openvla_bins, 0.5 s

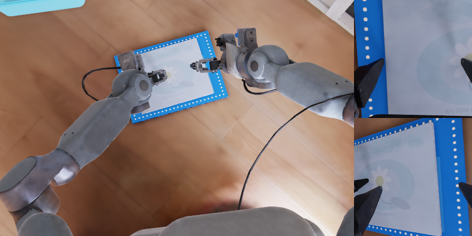R 81 -160 1417, -47 -10 87, 87 -17 46, 94. L -93 -117 1453, 5 -16 99, 95 -29 -10, 92. Camera 1438, 0 -18 -98

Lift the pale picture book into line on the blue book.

146 129 96 128 128 128 231 129 129 131 124 114 130 229
